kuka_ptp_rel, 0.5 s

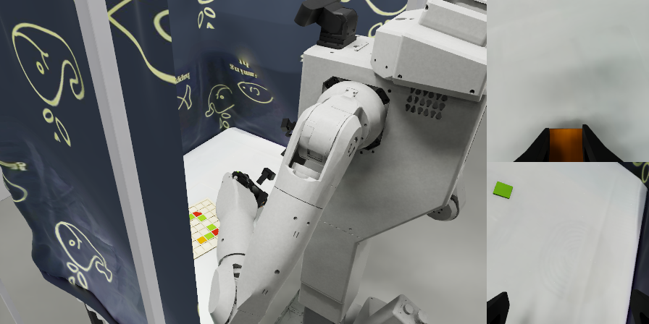R joints 37 -1 -8 141 42 -41 39, 359 -268 134, 77 -2 -64, 31 -86 40, 89. L joints 4 39 -46 -119 -17 27 59, 309 -25 38, -5 -65 -76, -97 22 -13, 24. Camera -275 892 949, 48 -67 -56, -81 -59 0

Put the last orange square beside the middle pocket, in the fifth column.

L: PTP_REL {A1 -9.38, A2 0.48, A3 9.08, A4 -2.17, A5 4.51, A6 3.61, A7 -11.01}
L: GRIP(14.2)
